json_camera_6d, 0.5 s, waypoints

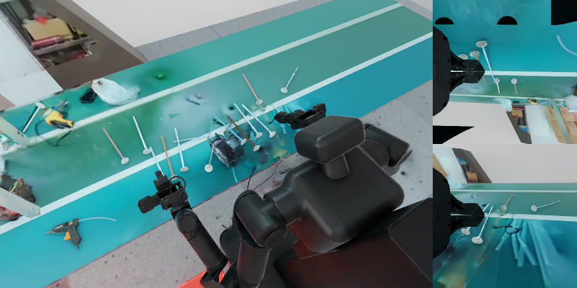R 324 -143 1178, -40 -19 90, 36 87 35, 0. L -259 140 1007, -37 -21 91, -32 -88 -34, 0. Camera 1057, 0 -52 -85
{"right": {"position": [0.324, -0.143, 1.178], "rotation": [0.843, -0.461, 0.278, 0.360, 0.866, 0.347], "gripper": 0.000}, "left": {"position": [-0.259, 0.140, 1.007], "rotation": [-0.872, 0.416, -0.257, -0.322, -0.884, -0.338], "gripper": 0.000}}

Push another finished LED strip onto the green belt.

{"right": {"position": [0.327, -0.111, 1.186], "rotation": [0.847, -0.454, 0.278, 0.356, 0.871, 0.339], "gripper": 0.000}, "left": {"position": [-0.245, 0.168, 1.016], "rotation": [-0.874, 0.411, -0.258, -0.319, -0.888, -0.332], "gripper": 0.000}}
